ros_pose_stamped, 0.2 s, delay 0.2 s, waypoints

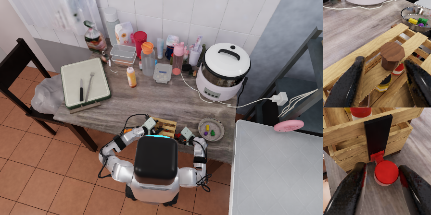R 301 -122 38, 48 68 -56, 81 -58 0, 39. L 327 3 122, 55 -72 -42, -80 -61 -1, 49. Camera -176 -20 1191, 51 1 -86, 6 -100 2
right_pose: {position: {x: 0.3013, y: -0.1217, z: 0.0376}, orientation: {x: -0.785, y: -0.404, z: -0.416, w: 0.216}}
right_gripper: {position: 0.0391}
left_pose: {position: {x: 0.3266, y: 0.0035, z: 0.1218}, orientation: {x: 0.753, y: -0.375, z: 0.485, w: 0.238}}
left_gripper: {position: 0.0488}

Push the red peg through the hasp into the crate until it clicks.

right_pose: {position: {x: 0.2823, y: -0.1436, z: 0.0673}, orientation: {x: -0.787, y: -0.400, z: -0.417, w: 0.216}}
right_gripper: {position: 0.0777}
left_pose: {position: {x: 0.3053, y: 0.0213, z: 0.1621}, orientation: {x: 0.745, y: -0.378, z: 0.490, w: 0.248}}
left_gripper: {position: 0.0777}
